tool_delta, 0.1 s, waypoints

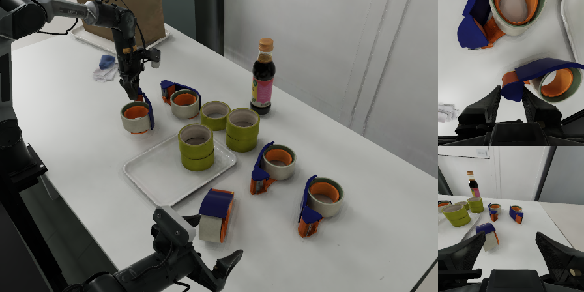R -7 594 389, 68 31 67, 71 -3 -71, 100. L -253 672 949, 1 100 -7, 8 -7 -99, 40. Camera 749, 0 69 73, 100 0 0

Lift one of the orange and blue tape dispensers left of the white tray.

L500497487501501499460
